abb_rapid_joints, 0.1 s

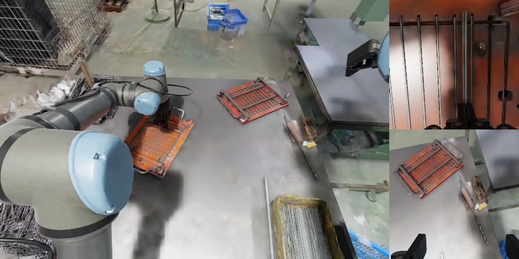R joints -88 -83 -86 -75 85 11, 544 -421 485, 47 -9 -88, -19 -98 0, 88. L joints -92 -132 -76 -64 89 -70, 720 123 40, -1 0 -100, 93 -36 -1, 5. Camera 159 -50 768, 60 4 -80, 6 -100 0
T_ROB_R: MoveAbsJ [-88.3,-82.7,-85.5,-75.1,85.4,10.9], vmax, fine, tool0;
T_ROB_R: g_MoveTo 87.6;
T_ROB_L: MoveAbsJ [-91.7,-131.9,-75.8,-64.0,89.1,-70.5], vmax, fine, tool0;
T_ROB_L: g_MoveTo 4.5;

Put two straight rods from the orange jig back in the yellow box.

T_ROB_L: MoveAbsJ [-92.0,-129.7,-75.1,-66.7,89.1,-70.3], vmax, fine, tool0;
T_ROB_L: g_MoveTo 0.1;
